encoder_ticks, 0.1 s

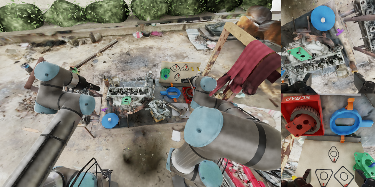R joints 62 -89 127 -176 -74 -15, 602 -390 257, 76 -9 -64, 10 99 -1, 84. L joints 75 -110 113 -124 -95 8, 480 285 376, 48 -23 -85, 42 91 0, 82. Camera -43 26 924, 63 -4 -77, -8 -100 -2
2752,1033,3495,47,1208,1875,84,2899,792,3334,636,962,2141,82

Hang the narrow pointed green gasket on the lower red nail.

2937,1202,3404,-91,1050,2016,84,2899,792,3334,636,962,2141,82
